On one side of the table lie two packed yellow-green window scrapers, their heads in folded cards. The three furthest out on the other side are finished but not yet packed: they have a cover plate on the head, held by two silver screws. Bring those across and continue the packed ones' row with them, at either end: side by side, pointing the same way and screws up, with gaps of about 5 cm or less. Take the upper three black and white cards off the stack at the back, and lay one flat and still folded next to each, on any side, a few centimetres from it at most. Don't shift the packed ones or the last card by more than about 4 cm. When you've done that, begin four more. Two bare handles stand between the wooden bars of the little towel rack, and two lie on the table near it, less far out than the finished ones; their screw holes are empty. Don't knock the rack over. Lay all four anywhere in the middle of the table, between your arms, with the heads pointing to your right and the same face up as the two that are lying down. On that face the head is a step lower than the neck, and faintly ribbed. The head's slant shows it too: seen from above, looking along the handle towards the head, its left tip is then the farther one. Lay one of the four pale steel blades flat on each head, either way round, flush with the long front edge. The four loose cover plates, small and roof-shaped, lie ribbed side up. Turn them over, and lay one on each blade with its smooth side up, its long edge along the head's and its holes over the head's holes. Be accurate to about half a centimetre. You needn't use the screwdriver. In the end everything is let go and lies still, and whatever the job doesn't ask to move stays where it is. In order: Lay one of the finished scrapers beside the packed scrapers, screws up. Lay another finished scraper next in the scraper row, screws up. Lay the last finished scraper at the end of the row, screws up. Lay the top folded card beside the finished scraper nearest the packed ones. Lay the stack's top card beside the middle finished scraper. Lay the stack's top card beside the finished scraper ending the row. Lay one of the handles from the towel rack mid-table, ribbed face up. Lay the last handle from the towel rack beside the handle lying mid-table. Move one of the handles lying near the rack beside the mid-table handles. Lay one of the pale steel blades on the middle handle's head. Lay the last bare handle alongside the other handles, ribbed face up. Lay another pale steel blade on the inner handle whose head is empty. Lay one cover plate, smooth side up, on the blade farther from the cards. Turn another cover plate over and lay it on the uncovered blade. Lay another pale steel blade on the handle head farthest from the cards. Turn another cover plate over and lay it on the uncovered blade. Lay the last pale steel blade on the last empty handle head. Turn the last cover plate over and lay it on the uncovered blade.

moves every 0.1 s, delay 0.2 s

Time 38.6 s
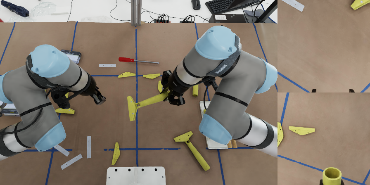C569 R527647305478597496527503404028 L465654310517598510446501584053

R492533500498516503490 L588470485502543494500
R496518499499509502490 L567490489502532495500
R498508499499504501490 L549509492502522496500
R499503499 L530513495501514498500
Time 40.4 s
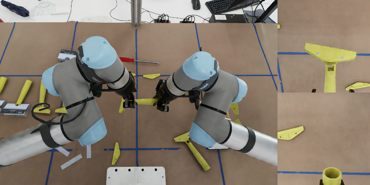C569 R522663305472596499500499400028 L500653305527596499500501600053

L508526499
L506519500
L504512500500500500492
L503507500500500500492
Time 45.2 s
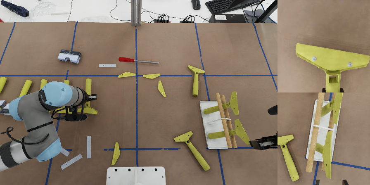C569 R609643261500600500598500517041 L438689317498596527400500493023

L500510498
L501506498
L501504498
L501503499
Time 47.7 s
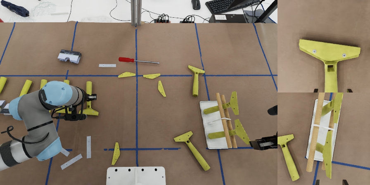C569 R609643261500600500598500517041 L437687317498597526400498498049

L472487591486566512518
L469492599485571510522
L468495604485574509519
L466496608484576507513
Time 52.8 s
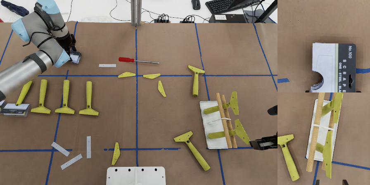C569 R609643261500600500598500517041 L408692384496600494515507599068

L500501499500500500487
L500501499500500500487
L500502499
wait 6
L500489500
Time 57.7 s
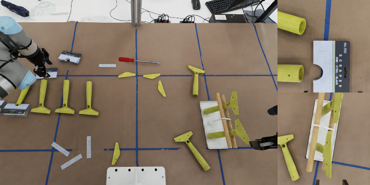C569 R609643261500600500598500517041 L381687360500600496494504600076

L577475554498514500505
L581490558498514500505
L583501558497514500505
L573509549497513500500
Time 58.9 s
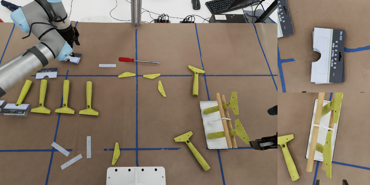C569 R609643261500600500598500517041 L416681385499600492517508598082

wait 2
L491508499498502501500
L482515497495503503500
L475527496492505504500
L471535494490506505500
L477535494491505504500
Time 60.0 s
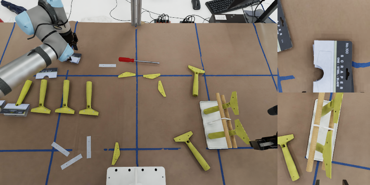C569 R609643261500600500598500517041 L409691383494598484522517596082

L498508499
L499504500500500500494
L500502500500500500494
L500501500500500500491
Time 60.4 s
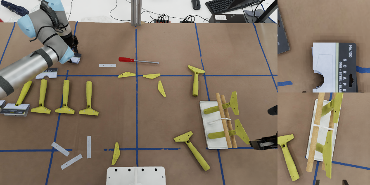C569 R609643261500600500598500517041 L408695383494598482523518596082

hold
L500501500500500500472
L500500500500500500474
L500501500500500500476
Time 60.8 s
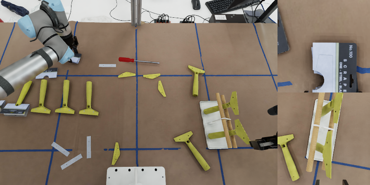C569 R609643261500600500598500517041 L408695383494598482523518596075

L500500500500500500477
L499501499500500500487
L499501499500500500486
L499501499500500500486
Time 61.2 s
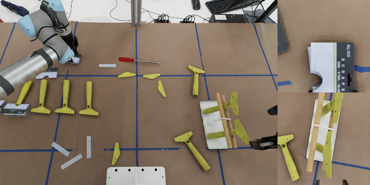C569 R609643261500600500598500517041 L408695383494598483523518596063

hold
hold
L498501499
L498501499
L498501499
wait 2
L499489500
L499476500
L500461493502496500490
L501448487504492500490
L502454463508485499490
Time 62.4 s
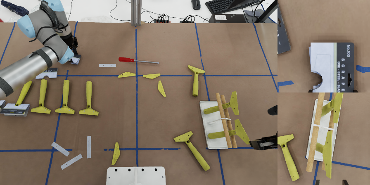C569 R609643261500600500598500517041 L408692382494598482523519596063

L504464440510479499490
L505487429512476498490
L506507422512475497490
L506525440510479497490
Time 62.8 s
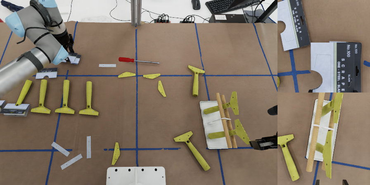C569 R609643261500600500598500517041 L408683375496599487513513598063

L505537459508484497490
L503537477505490498490
L502534488503494499490
L501527495501497499490
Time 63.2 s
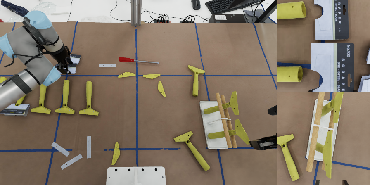C569 R609643261500600500598500517041 L409688359499600495495505600064

L500520498
L501513500
L501507501
L502503502
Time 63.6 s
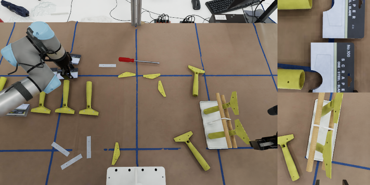C569 R609643261500600500598500517041 L409696357500600497492503600063

L502501502
L502500502
L502499502
L502499502
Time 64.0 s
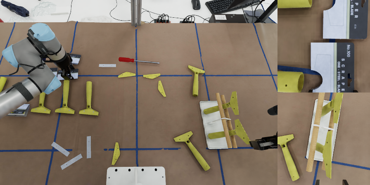C569 R609643261500600500598500517041 L409697357500600497491503600063

L502499502
L502499501
L501499501
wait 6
L501499501500500500514
L501499501500500500513
L500499501500500500513
L500500500500500500513
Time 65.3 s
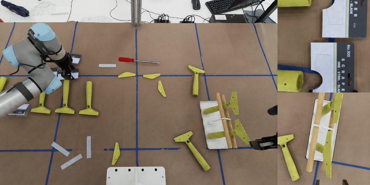C569 R609643261500600500598500517041 L410696357501600497492503600063

L499490500500500501509
L499480500
L500467505500502501500
L500458510500505500500
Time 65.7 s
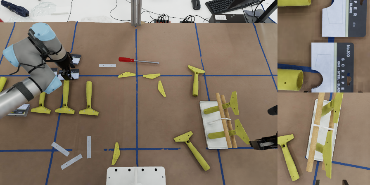C569 R609643261500600500598500517041 L411695357500600497492503600077

L504461528499509500500
L508466545498513500500
L514476564497517500505
L516487576496519500505
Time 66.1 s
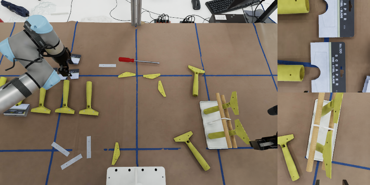C569 R609643261500600500598500517041 L411686361500600496497504600076

L515493572496517500505
L514496564497515500505
L509497544498510500500
L505498528499506500500
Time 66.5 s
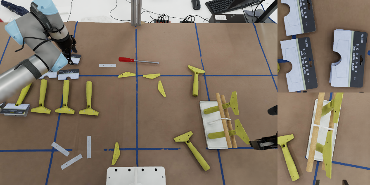C569 R609643261500600500598500517041 L415684378499600493512507599081

L502499515499503500500
L500499508
L500500504
L499500502
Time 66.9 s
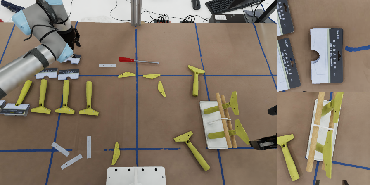C569 R609643261500600500598500517041 L416683384499600492517508598081

L499500502
hold
hold
hold
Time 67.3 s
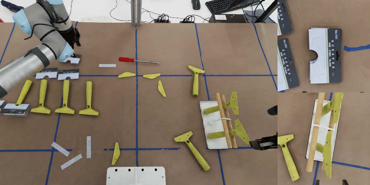C569 R609643261500600500598500517041 L416683385499600492517508598081

L490506498500499501500
L481513495499498502500
L475524492498497503500
L470535490497496504500
L477536491497496503500
L484535491497497502500
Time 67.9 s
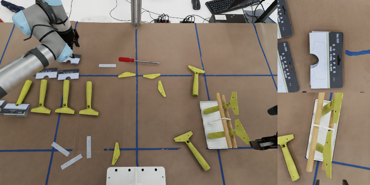C569 R609643261500600500598500517041 L413685384498600491516509598081

L491528493
L496521495
L499514496
L500509497
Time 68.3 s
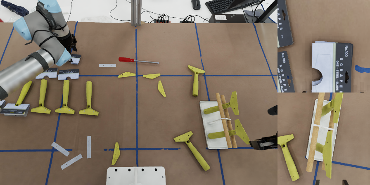C569 R609643261500600500598500517041 L408693383496599489513511599081

L501506497500500500494
L502504498500501500494
L502503498500501500491
L501503498
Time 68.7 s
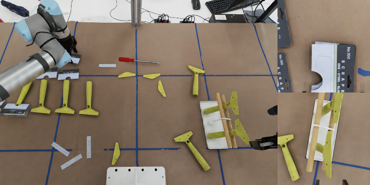C569 R609643261500600500598500517041 L408695382496599489512512599081

L501502498500500501473
L501502498500500501475
L501502498500500501476
L501501498500500500477
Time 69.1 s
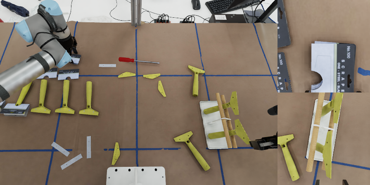C569 R609643261500600500598500517041 L408696382496599489513511599072

L501501498500500500486
L501501498500500500487
L501501498500500500486
L500501498
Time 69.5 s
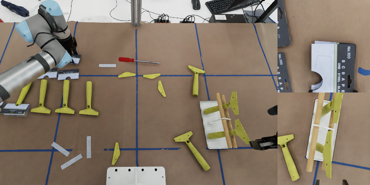C569 R609643261500600500598500517041 L408696382496599489513511599063

L500501498
L500502498
L500502498
L500501499
hold
L500490499
L500480499
L502461497500498500490
L504444496501496500490
L519444484503494499490
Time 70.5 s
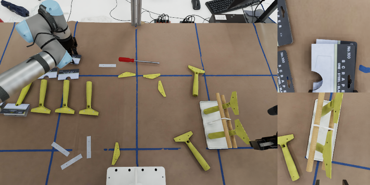C569 R609643261500600500598500517041 L409693381495599489513511598063

L534450471504492499490
L552464456505490499490
L565477445505489499490
L574493437505488498490
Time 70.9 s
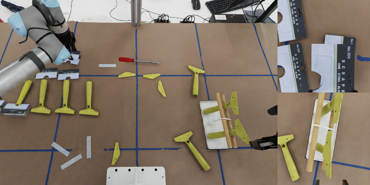C569 R609643261500600500598500517041 L414680378497600492508509599063

L577503435505488498490
L565522445505488498490
L552538455504489498490
L535546471503492498490
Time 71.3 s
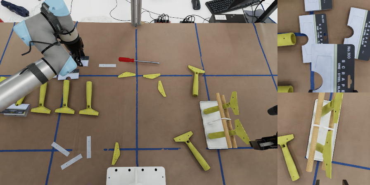C569 R609643261500600500598500517041 L432679363498600496498504600063

L521549482502495499490
L510543490501497499490
L504536495
L502526498
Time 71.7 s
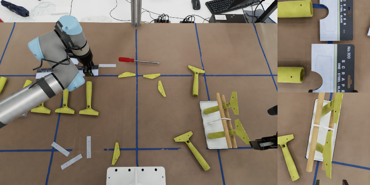C569 R609643261500600500598500517041 L440690356500600498492502600063

L501519499
L502511500
L501507500
L501504500
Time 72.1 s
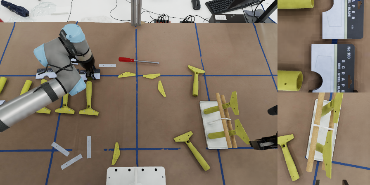C569 R609643261500600500598500517041 L441696356500600498492502600063

L501502500
hold
hold
hold
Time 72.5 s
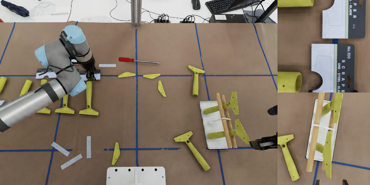C569 R609643261500600500598500517041 L441697356500600498492502600063

L501500501500500500514
L501500501500500500513
L500500500500500500513
L500500500500500500513
L500500500500500500510
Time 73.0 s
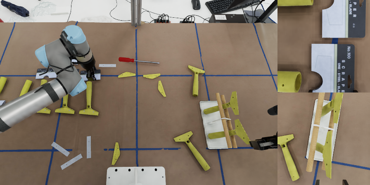C569 R609643261500600500598500517041 L441697356500600498492502600066

hold
hold
hold
R500504508496501506500 L500489500
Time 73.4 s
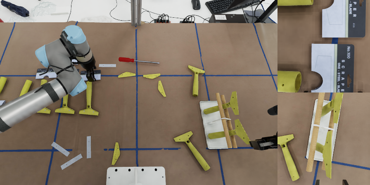C569 R609643261500600500598500517041 L441697356500600498492502600076

R500508517493502511500 L500479500
R498516532486503520500 L505460495498504497500
R497523544481504528500 L508445491495507494500
R493529540481503529500 L523440475492512489490
R491532533483503528500 L538439461489516485490
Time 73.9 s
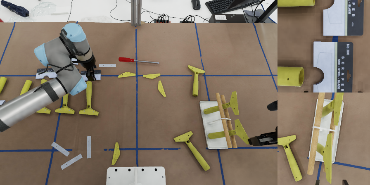C569 R609646265490599492598511515041 L442691355502600497493503600076

R491528521488502520500 L549437450488518481484
R492525510492501513500 L555434444488520479484
R494520504496501507500 L556429442488521477486
R495516500498500503500 L556425442489521476488
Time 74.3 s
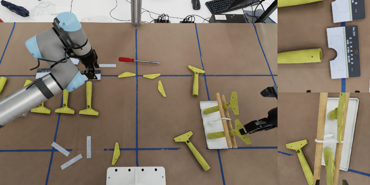C569 R607654272469593480594533510041 L452676346514598487508512599067

R496510499499500502491 L556423443489521475491
R497507499499500501491 L555421443490521474493
R498504500500500500481 L555421444491520474500
R499502500500500500482 L555420444492519473500
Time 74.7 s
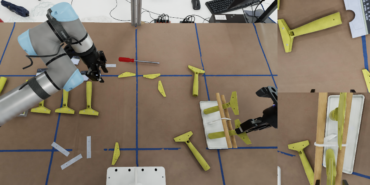C569 R606657272467592478593536509041 L467659332530592475528517594055

R499501500500500500468 L552432449494517475500
R500501500500500500469 L548444453495515477500
R500500500500500500478 L539470461496511483500
R500500500500500500479 L533492467497508489500
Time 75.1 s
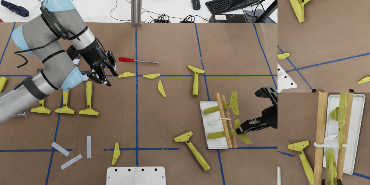C569 R605657272467592478593536509023 L478643320542583465543516589053

R503489500500500500492 L522502478498505493500
R506479501500500500492 L513506486499502497500
R511465501500500500492 L507504493
R514454501 L503502496
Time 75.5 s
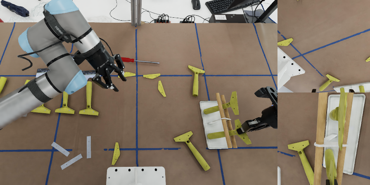C569 R606657272467592478593536509009 L487639312549577459552512585053

R516447501 L501501498
R517443501
R517441501
R518441501
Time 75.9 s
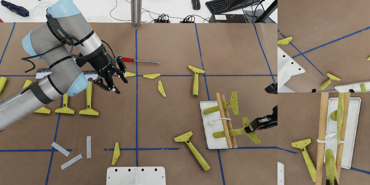C569 R609646273467592478593536509009 L488639311549577459552512585053

R516440501
R515440502
R497444506507492504492
R480448510513484507492
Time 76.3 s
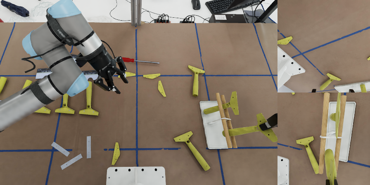C569 R613632273467592478593536509009 L488639311549577459552512585053

R450465516524470512492
R426482521534458515492
R407498524542449515492
R395510526547444515492
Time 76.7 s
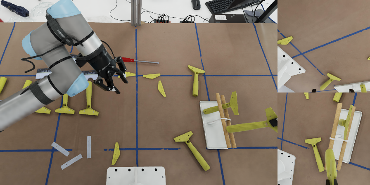C569 R607621276464592484588539528009 L488639311549577459552512585053

R388517526550442513492
R385521526552442511492
R383522526554442507492
R383523526556443504492
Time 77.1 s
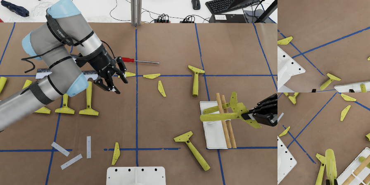C569 R586624281458591499563530572009 L488639311549577459552512585053

R383523525557444500492
R384524525559446496492
R384524525560448492492
R385524525561449489492
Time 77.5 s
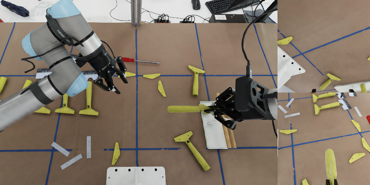C569 R555630289449584520513485598009 L488639311549577459552512585053

R387523524560452485492
R390522524560455483492
R406519520551463483492
R422516517543470485492
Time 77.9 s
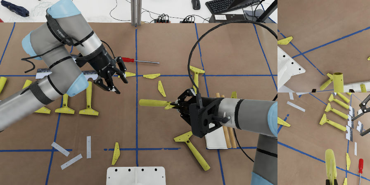C569 R531636294444575535476445580009 L488639311549577459552512585053

R447510511530481489492
R467506506519488493492
R482503503510494496492
R491501501505497498492
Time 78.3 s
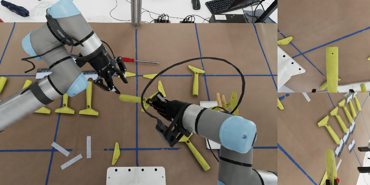C569 R510640299442566548450425542009 L488639311549577459552512585053

R496501500
R498500500
hold
hold
